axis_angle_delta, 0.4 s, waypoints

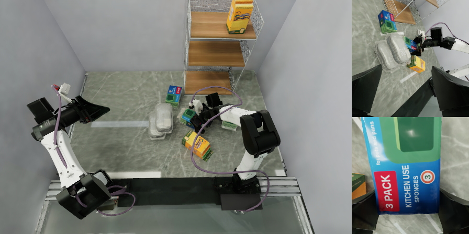R 331 -152 21, 28 48 -83, 84 -54 -3, 84. L 246 283 310, 71 -68 -17, -39 -59 71, 84. Camera -173 4 951, 51 -2 -86, -2 -100 1

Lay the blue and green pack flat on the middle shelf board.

right position: 1.3 1.0 2.2; rotation: 0.82 -0.57 0.06 26.0; gripper: 8.5
left position: 0.0 0.0 0.0; rotation: 0.60 -0.26 -0.75 0.7; gripper: 8.5
